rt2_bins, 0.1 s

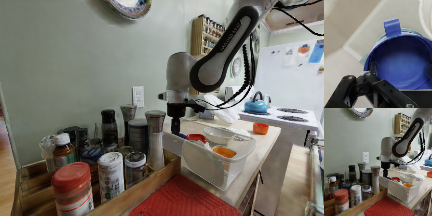R 478 316 42, 1 0 -100, -68 73 -1, 75. Camera 137 692 288, 73 -65 -20, -66 -75 1

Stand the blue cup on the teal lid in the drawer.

0 127 127 128 127 129 128 50
